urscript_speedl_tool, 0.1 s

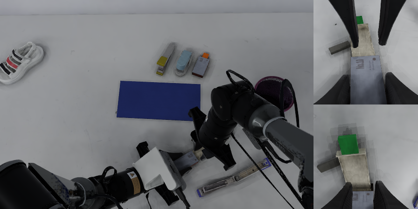R 101 831 292, -15 98 -8, 49 0 -87, 18. L 53 853 268, 77 46 43, 48 0 -87, 31. Camera 868, 0 90 44, 100 0 0

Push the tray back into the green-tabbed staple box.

speedl(in_tool([0.000, 0.000, 0.000, 0.00, 0.00, 0.00]), a=5) # right
rq_move(203) # right
speedl(in_tool([0.000, 0.000, 0.000, 0.00, 0.00, 0.00]), a=5) # left
rq_move(185) # left
